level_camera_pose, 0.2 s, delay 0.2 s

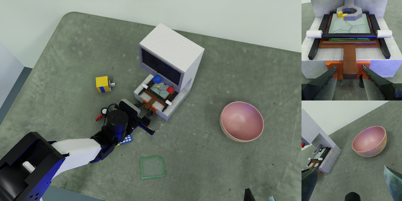R 268 587 6, 0 30 95, 83 54 -17, 88. L -19 733 307, 56 43 71, 79 0 -62, 34. Camera 787, -1 91 42, 100 1 0
R567647251500530595583554483088 L495683327556543571579500438034

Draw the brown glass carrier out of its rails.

L495683327555543572579501439000
